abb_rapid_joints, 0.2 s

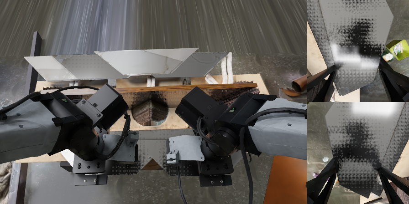R joints 43 94 50 -43 2 -48, 198 -132 15, 5 0 -100, 100 3 5, 97. L joints -42 96 51 -43 -2 47, 207 129 14, 6 0 -100, -100 -1 -6, 98. Camera 58 6 547, 49 -2 -87, -3 -100 1
T_ROB_R: MoveAbsJ [43.2,94.4,50.0,-43.4,2.0,-48.3], vmax, fine, tool0;
T_ROB_R: g_MoveTo 97.0;
T_ROB_L: MoveAbsJ [-42.5,95.8,51.4,-43.0,-1.9,46.8], vmax, fine, tool0;
T_ROB_L: g_MoveTo 97.8;

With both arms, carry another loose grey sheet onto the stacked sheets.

T_ROB_R: g_MoveTo 69.5;
T_ROB_L: MoveAbsJ [-42.5,95.8,51.4,-43.0,-2.1,46.8], vmax, fine, tool0;
T_ROB_L: g_MoveTo 69.8;
